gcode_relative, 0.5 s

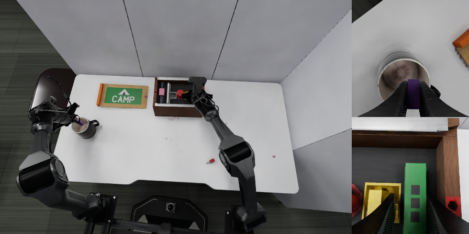R 538 -83 110, 56 4 -83, 5 -100 -1, 30. L 353 470 154, 27 6 -96, 79 -59 18, 12. Camera 52 -18 996, 37 3 -93, 7 -100 0

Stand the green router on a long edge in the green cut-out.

T1 G91 G1 X-9.4 Y-0.3 Z58.0 A-0.1 B0.2 C-0.1 S30.6
T2 G91 G1 X-0.3 Y1.4 Z-53.0 A0.0 B0.0 C0.0 S0.0
